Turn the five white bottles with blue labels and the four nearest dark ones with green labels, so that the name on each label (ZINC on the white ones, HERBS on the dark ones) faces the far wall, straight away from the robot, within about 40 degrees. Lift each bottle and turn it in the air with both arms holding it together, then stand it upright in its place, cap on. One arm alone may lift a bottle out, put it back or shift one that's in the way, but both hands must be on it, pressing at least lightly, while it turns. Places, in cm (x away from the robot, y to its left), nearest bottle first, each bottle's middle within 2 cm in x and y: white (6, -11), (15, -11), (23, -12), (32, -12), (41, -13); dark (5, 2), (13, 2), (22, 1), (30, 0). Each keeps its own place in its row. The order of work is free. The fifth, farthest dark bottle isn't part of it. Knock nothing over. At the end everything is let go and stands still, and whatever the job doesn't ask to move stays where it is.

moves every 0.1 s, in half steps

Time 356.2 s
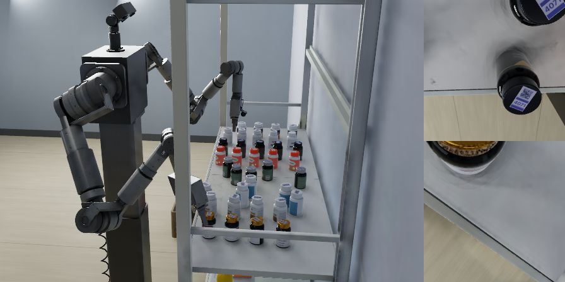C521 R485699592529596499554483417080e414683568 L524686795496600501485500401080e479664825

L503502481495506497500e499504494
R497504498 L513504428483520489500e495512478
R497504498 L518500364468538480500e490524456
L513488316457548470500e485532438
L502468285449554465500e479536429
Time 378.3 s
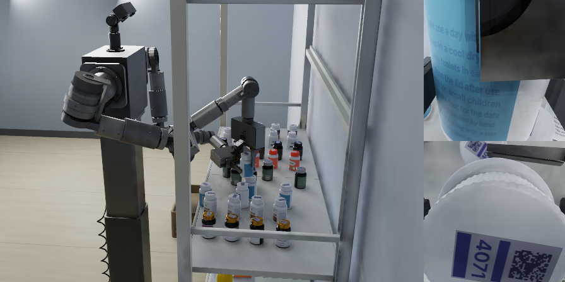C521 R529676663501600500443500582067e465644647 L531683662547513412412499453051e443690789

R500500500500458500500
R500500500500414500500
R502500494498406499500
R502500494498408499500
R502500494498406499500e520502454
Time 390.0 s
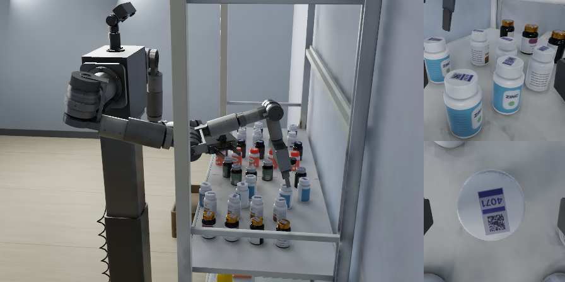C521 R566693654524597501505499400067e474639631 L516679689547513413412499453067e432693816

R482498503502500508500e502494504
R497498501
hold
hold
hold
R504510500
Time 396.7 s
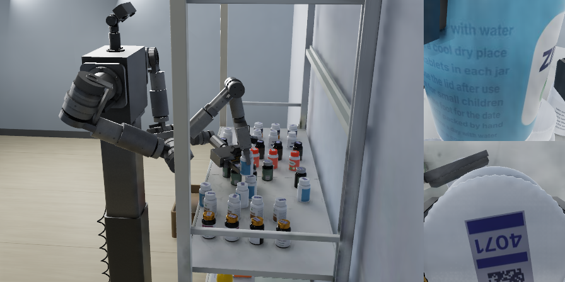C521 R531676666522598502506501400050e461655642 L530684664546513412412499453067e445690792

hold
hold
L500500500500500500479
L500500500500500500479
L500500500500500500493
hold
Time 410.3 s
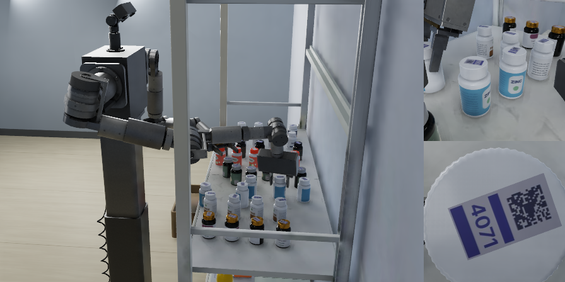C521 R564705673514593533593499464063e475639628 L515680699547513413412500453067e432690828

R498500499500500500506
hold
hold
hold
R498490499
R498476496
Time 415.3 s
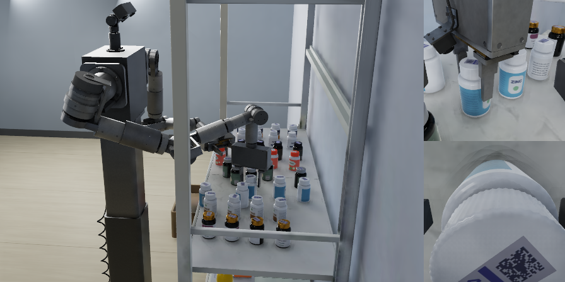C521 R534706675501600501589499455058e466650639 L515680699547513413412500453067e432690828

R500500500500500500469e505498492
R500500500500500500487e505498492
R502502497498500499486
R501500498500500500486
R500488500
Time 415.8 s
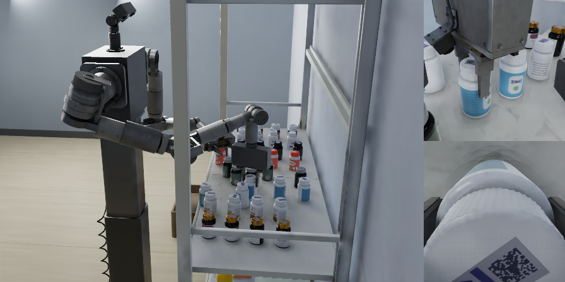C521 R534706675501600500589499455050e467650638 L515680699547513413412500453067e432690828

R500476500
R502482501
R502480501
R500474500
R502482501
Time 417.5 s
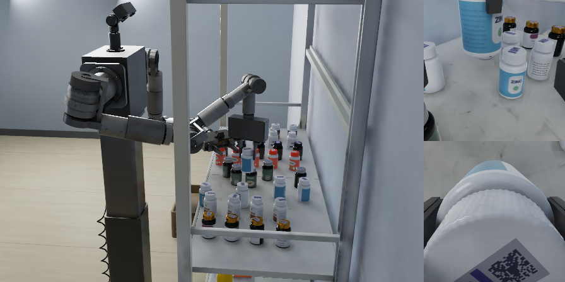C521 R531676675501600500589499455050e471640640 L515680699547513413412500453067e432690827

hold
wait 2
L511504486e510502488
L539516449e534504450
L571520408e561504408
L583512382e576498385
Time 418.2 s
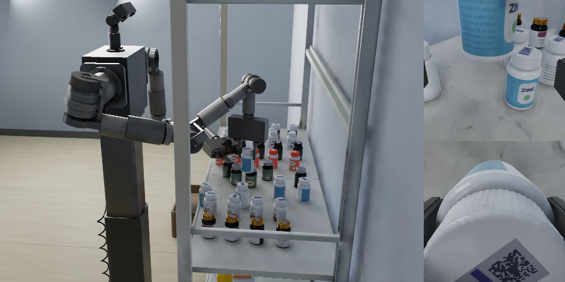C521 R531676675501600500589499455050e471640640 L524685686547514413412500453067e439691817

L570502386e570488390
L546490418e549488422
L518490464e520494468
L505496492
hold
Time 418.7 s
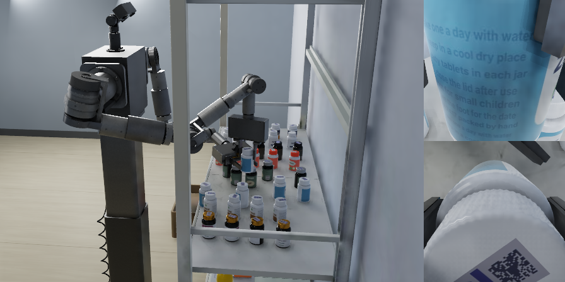C521 R531676675501600500589499455050e471640640 L532684673547513413412500453067e448689802

hold
hold
L500500500500500500479
L500500500500500500479
L500500500499500502492
hold
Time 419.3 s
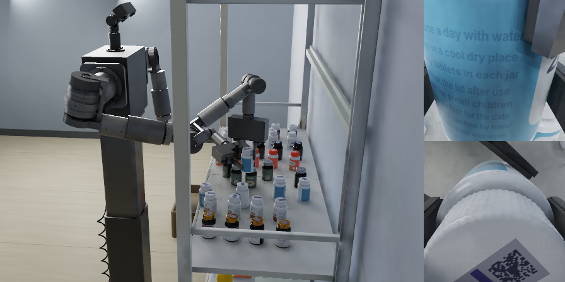C521 R531676675501600500589499455050e471640640 L532684672546513412412499453050e448689802

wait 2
R500500500500542500490 L500500500500500500507
R499500502500586500490
R500500504502598501490
R498500506502596501490
R497500505500596500490
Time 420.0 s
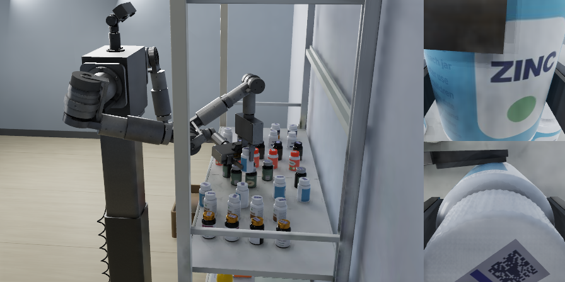C521 R531676675501600500539499408050e469640644 L532684672546513412412499453050e448689802

R497500505500594500490
R498500503502598501490e497500505
R498500503502594501490e500500500
R501500498500596500490
R499500502500596500490
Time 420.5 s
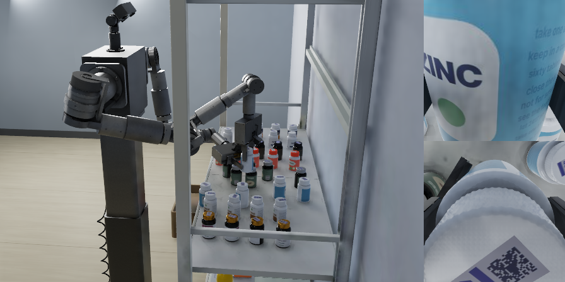C521 R531676675501600500442500419050e468639647 L532684673547513412412500453050e448689802

R498500503500596500490
R502500501500596500490
R502500501500598500490
R500500500500596500490
R500500500500596500490
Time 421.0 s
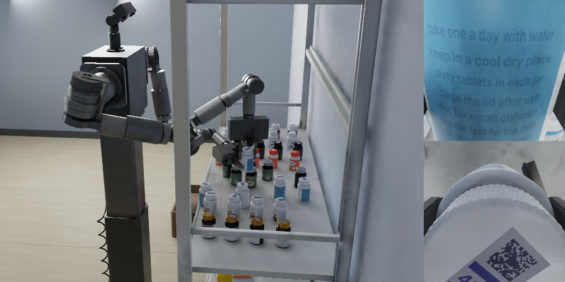C521 R531677675500600500400500498050e468639647 L533684673547513413412500453051e448689802

R500500500500596500490
R500500500500598500490
R500500500498596499490 Le491504492
R501500498498554499490 Le491504492
R503500499500512500490
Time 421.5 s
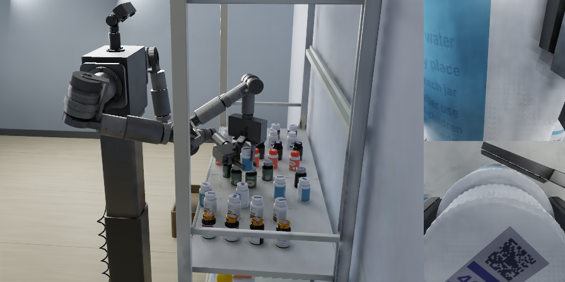C521 R530677676500600500422500562051e467639648 L533684673547513413412500453051e447689802

L500500500500500500517
L500500500500500500517
L500500500500500500506
hold
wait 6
L490500515e494502517
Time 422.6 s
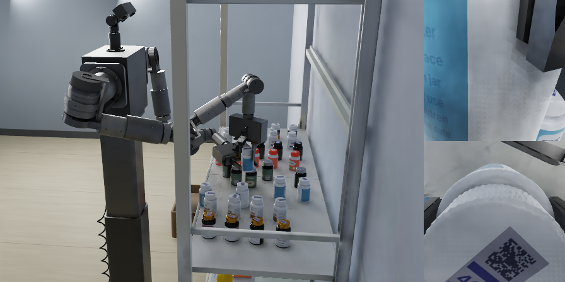C521 R530677676500600500422500563051e468639648 L532684673547513413412499453068e446689804

L464498556498502499500e474508559
L436496597501504498500e452508605
L417494615503504499500e440500628
L414488604502506501500e444492621
L437492569e462490582
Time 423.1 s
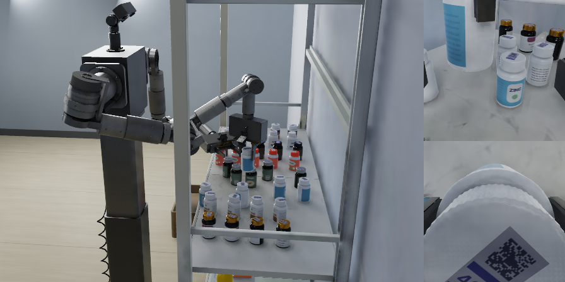C521 R530677676500600500422500563050e468639648 L516680695544512411410500456068e436690825

L473500530e484494537
L493502507
hold
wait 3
R507514500e499504497
R525550497e500508493
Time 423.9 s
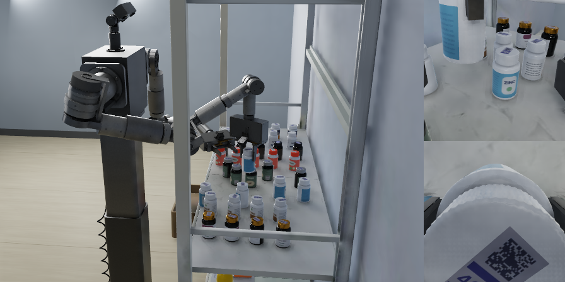C521 R533679676501600500422501563050e468639647 L513680697543513411410500456068e434689829

R539590494e501512487
R539612491e502514482
R529608488e502514482
R514576490e500510488
R503532495e499506494
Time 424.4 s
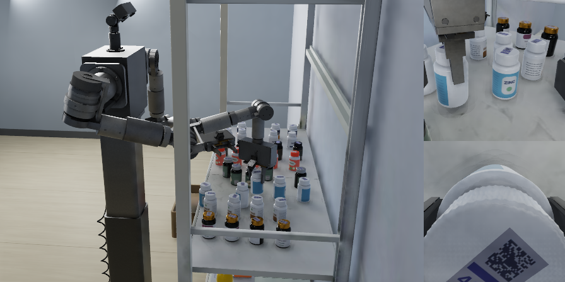C521 R541701674501600500422501563050e468641644 L513680697543513411410500456068e434689829

R498506499
hold
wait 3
R500514500
R500524500
R498524499
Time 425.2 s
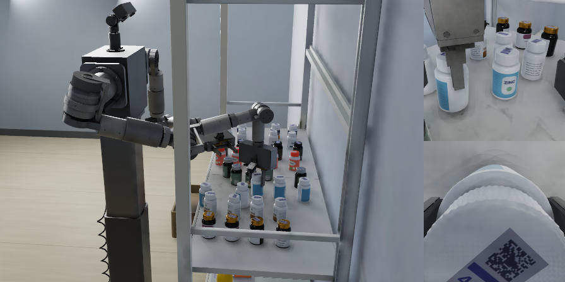C521 R541704674501600500422501563050e468642644 L513680697543513411410500456068e434689829

R500512500500500500517
R499502502500500500517
R499500502500500500507
hold
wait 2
R500488500
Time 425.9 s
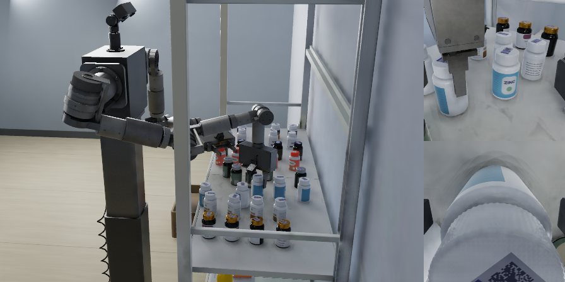C521 R541705674501600500423500563067e468642644 L513680697543513411410500456068e434689829

R500476500
R503474499
R503472499
R502470501
R502472501e509494489
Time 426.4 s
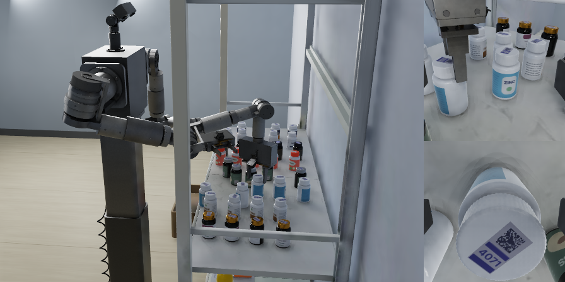C521 R540699674500600500423500563067e469640643 L513680697543513411410500456068e434689829

R503472499e510494488
R506472494
R504472498
R502484501501454498500
R502494501501408498500
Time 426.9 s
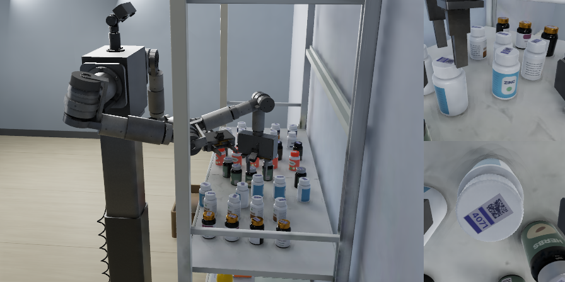C521 R540693675501600501409500541067e471639642 L513680697543513411410500456068e434689829

R502500497498446499500
R502500497498492499500
hold
hold
R500500500500460500500
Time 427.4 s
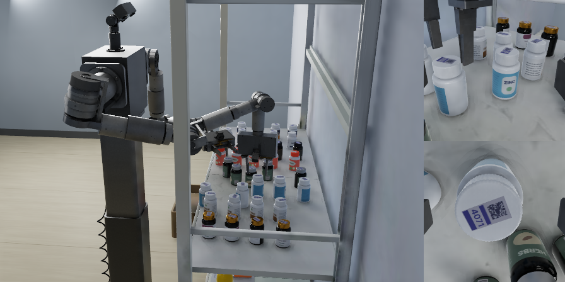C521 R540693675501600501402501522067e471639641 L513680697543513411410500456068e434689829

R500500500500420500500
R502500497500412500500
R502498497500414500500
R502498497498414499500
R502500497498412499500
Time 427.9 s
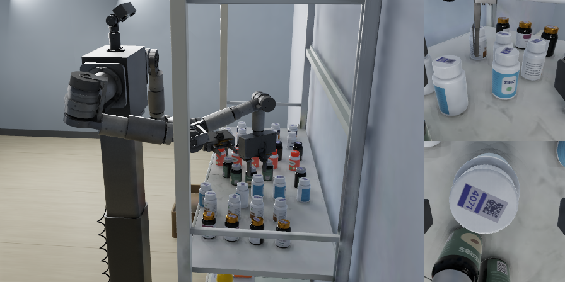C521 R541693675501600501419501441067e473639639 L513680697543513411410500456068e434689829

R501500498498412499500
R502500497498412499500
R502500497500452500500
R502500497500492500500
hold
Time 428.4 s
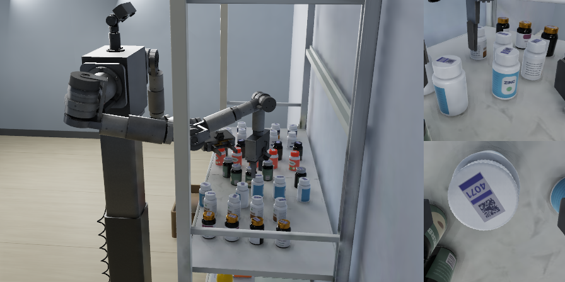C521 R541693675501600500455501411067e473639637 L513680697543513411410500456068e434689829

hold
R497498498500496500500e497504501
R486498489500486500500e490520496
R475500477500474500500e482540491
R464502463500466500500e474554488
R456504453500464500500e466562486
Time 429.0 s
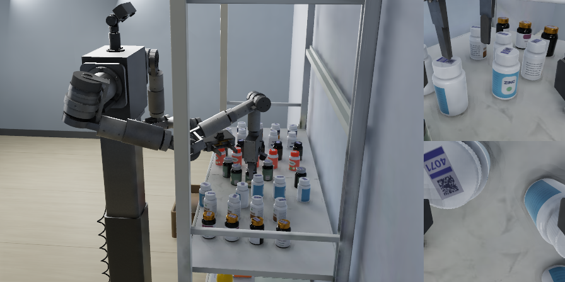C521 R535692669501600500476500403067e470646635 L513680697543513411410500456068e434689829

R451506447502468501500e462564485
R451508447502472501500e462560485
R460506455500480500500e468546487
R472506470500490500500e479530492
R489504488e489514498
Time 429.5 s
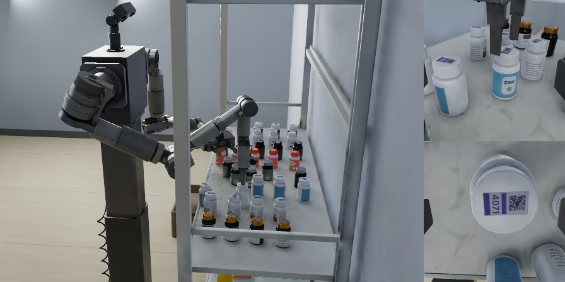C521 R525693658501600500495500400067e462658632 L513680697543513411410500456068e434689829

R497502498
hold
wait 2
R501512498
R500524496
R499530494
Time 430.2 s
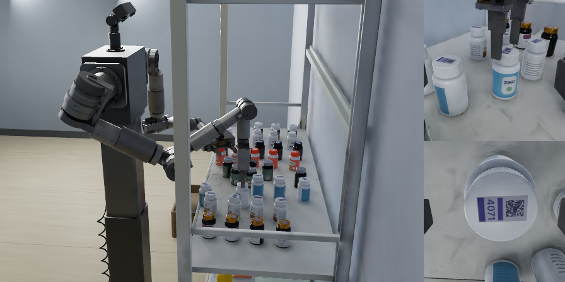C521 R525695657501600500495501400067e461659632 L513680697543513411410500456068e434689829

R499520494
R498520499e499508483
R500524500e498510480
R500526493
R499516497
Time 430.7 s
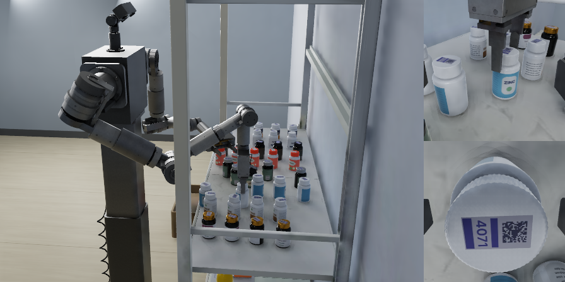C521 R525701657501600500495500400067e460662629 L513680697543513411410500456068e434689829

R500516500
R500518500
R498518499
R498516499e501506484
R497514501e502504482
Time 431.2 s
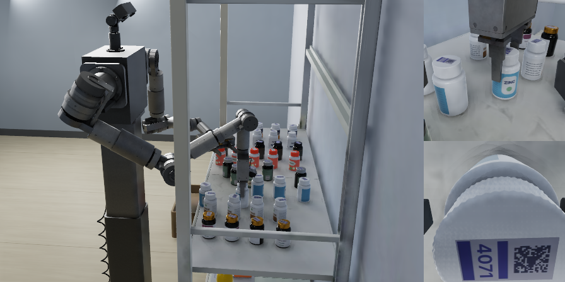C521 R525705657501600501495501400067e459663628 L513680697543513411410500456068e434689829

R500508496498500499469
R501502498500500500469
R500502500500500500486
R501500498500500500486
R500500500500500500486
R500488500
R500476500
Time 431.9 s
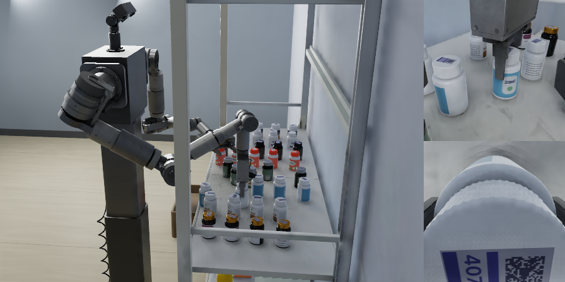C521 R525705657501600500495500400050e460663627 L513680697543513411410500456068e434689829

R502482501
R502482501
R500474500
R503480499
R503492499
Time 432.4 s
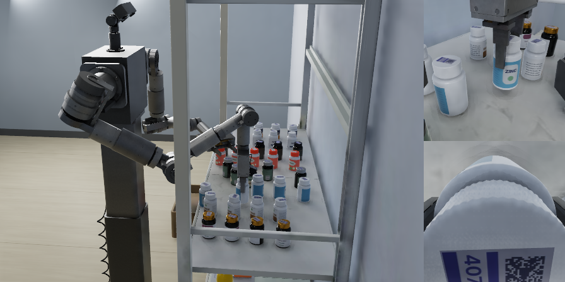C521 R525700656501600500495500400050e462660628 L513680697543513411410500456068e434689829

hold
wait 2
R502452530e519470522
R498360582e547414561
R495338594e547400571
R501408555e525442539
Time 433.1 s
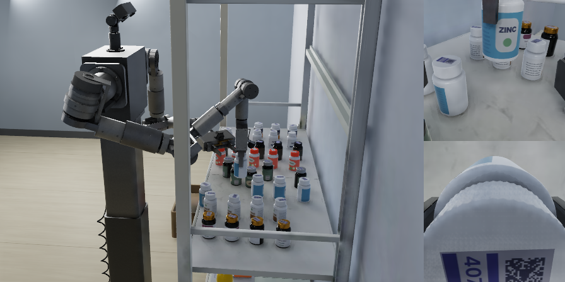C521 R524678669501600500495500400050e468649636 L513680697543513411410500456068e434689829

R501474517
hold
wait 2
L508506484e513500487
L529518440500502500500e536504447
L549522389500504500500e561506401
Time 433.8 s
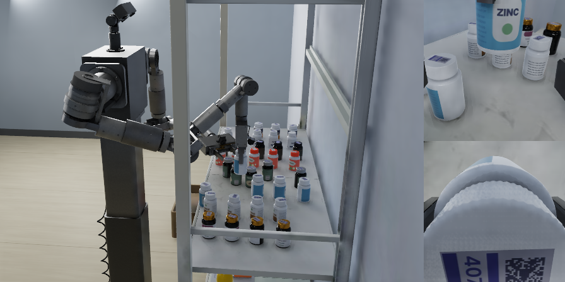C521 R524677670501600500496500400050e469647637 L517684690542514410410499457068e438689823

L558510361498506499500e575498375
L548494365498506499500e571488382
L530486405e548486417
L511490460e520492465
L502490489
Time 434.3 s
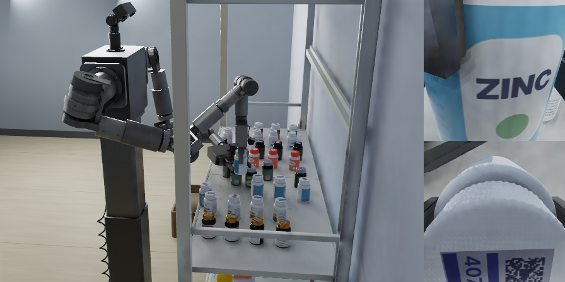C521 R524677670501600500496500400050e469647637 L525683667540513409408499460068e451688803

hold
hold
hold
L500500500500500500479
L500502500500500500479
L500500500500500500492
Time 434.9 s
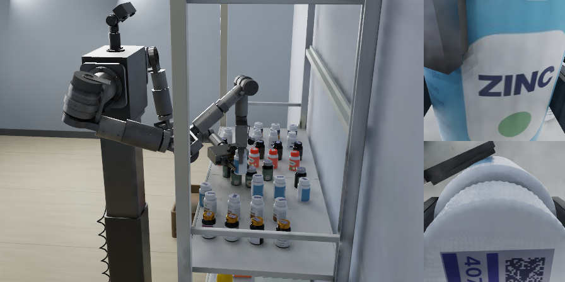C521 R524677670501600500495500400050e468647637 L525683667540513409408499460050e451688803

hold
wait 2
R500500500500546500490 L500500500500500500507
R500500500500590500490
R498500506502602501490
R497500505502602501490
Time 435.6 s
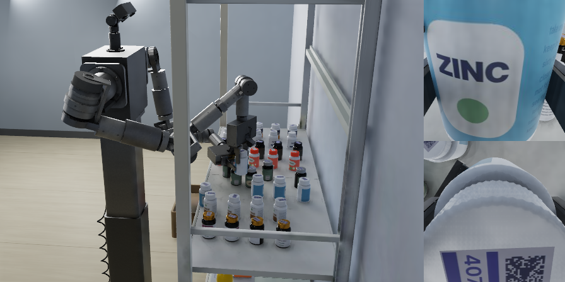C521 R524676668501600499436500423051e466647642 L525683667540513409408499460050e451688802

R497500505502604501490
R498502506503602499490e490500515
R497502508501604498490e494500510
R500500500500604500490
R499500502500604500490
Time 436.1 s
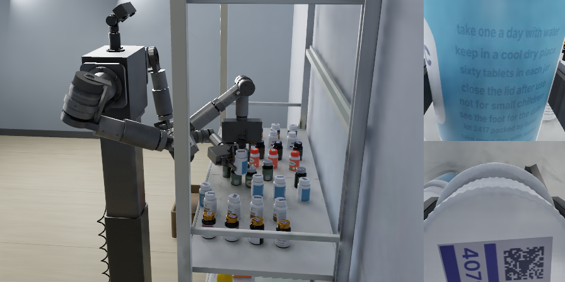C521 R524677669501600500401501512051e464647647 L526683667540513409408500460051e451688802

R498500503502602501490
R499500502500604500490 Le489504491
R500500500500604500490 Le488506490
R500500500500560500490
R500500500500514500490
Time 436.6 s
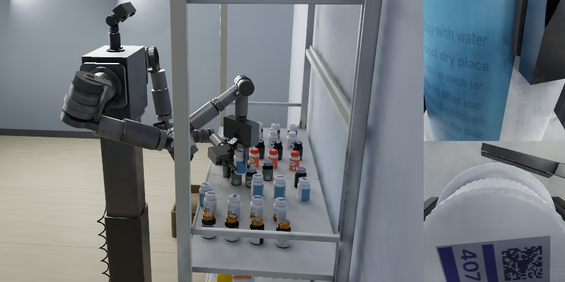C521 R523677670500600500435500576051e463647648 L526684667540513409409500460051e450688802

L500502500501502498516
L498502499501502498516
L500500500501500498506
hold
hold
